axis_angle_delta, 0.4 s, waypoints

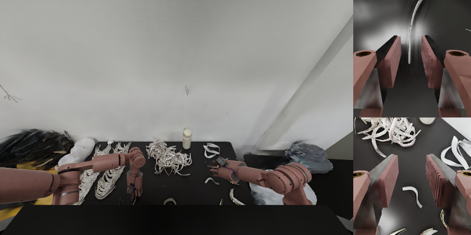R 366 -191 278, 55 25 -80, 61 -77 18, 29. L 281 253 30, -39 11 -91, 25 97 0, 21. Base. Camera 56 0 884, 75 0 -66, 0 -100 0

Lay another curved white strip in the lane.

right position: 0.0 0.0 0.0; gripper: 3.0
left position: 2.0 -1.1 5.7; rotation: 0.20 0.12 0.97 7.1; gripper: 2.2
base: 0.0 0.0 0.0
